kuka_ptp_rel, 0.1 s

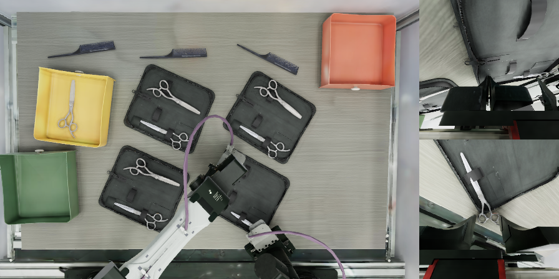R joints 47 55 22 -33 8 9, 131 -192 24, 38 19 -90, 58 -81 7, 56. L joints -47 133 105 -59 11 -18, 263 -34 16, -11 -18 -98, -46 -86 21, 0. Camera 450 -5 844, -3 -2 -100, 1 -100 2

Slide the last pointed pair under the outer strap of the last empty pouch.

R: PTP_REL {A1 0.08, A2 0.04, A3 -0.02, A4 0.02, A5 0.04, A6 0.08}
R: GRIP(50.2)
